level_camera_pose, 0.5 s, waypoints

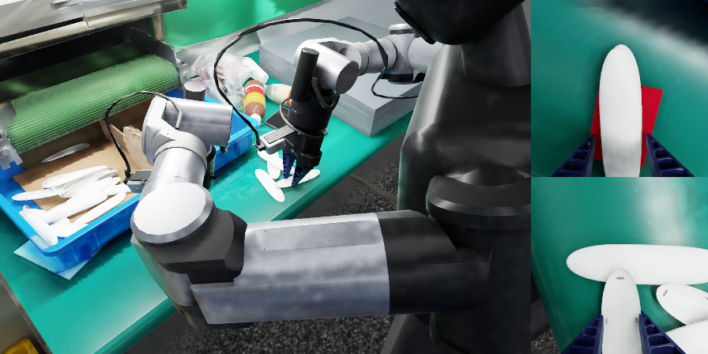R 58 610 700, -25 96 -13, -51 -1 86, 29. L -158 602 521, -20 98 5, 29 1 96, 43. Camera 625, 0 65 76, 100 0 0
R514652425475596487449499586029 L461651380480598505529501596043

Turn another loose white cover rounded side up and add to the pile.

R514649425475596487449498586018 L460646380480598506529500596044
